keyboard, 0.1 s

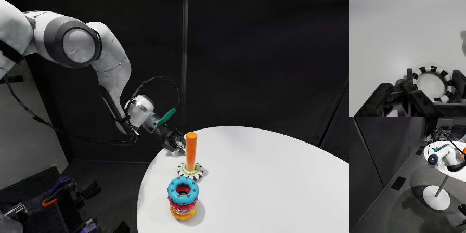R 44 523 649, 79 52 -33, -38 -1 -92, 58. Camera 542, -1 47 88, 100 1 0

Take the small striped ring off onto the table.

> f1 x10
